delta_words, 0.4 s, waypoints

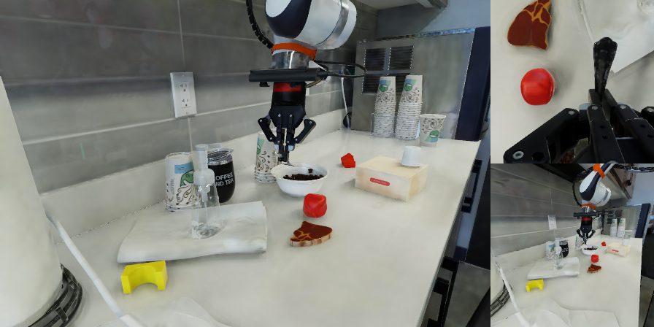R 79 182 610, -11 97 -23, -91 -1 40, 9. Camera 314, -1 31 95, 100 4 0

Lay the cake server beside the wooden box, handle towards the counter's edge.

R right 116 down 8 away 70 tipaway 5 ccw 17 close 9
